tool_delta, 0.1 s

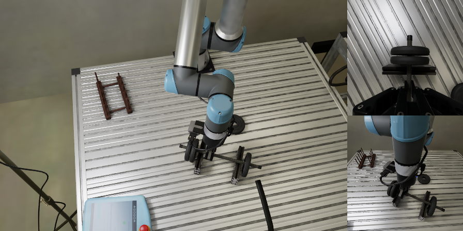R 134 1056 518, 0 100 0, 29 0 96, 11. Camera 1126, 0 84 55, 100 0 0

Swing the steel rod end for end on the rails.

R500501493499500500489
